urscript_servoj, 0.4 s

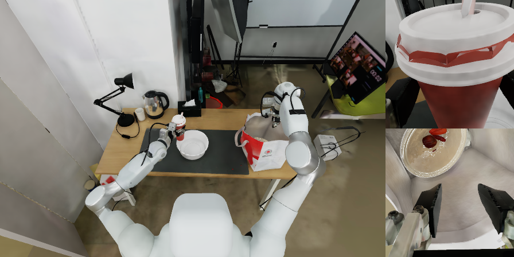R joints 72 61 -122 43 43 -5 -81, 648 -458 337, 23 -17 -96, 96 -15 25, 38. L joints -3 -43 31 -97 -79 24 -24, 728 113 262, 89 -37 -26, -39 -92 -2, 74. Camera -113 9 1161, 67 1 -75, 0 -100 -2
servoj([1.2566, 1.0670, -2.1373, 0.7522, 0.7501, -0.0952, -1.4122]) # right
rq_move(157) # right
servoj([-0.0587, -0.7475, 0.5465, -1.6967, -1.3778, 0.4236, -0.4202]) # left
rq_move(64) # left

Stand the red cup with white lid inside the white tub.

rq_move(155) # right
servoj([0.0056, -0.9205, 0.5885, -1.6972, -1.3029, 0.3825, -0.5622]) # left
rq_move(112) # left
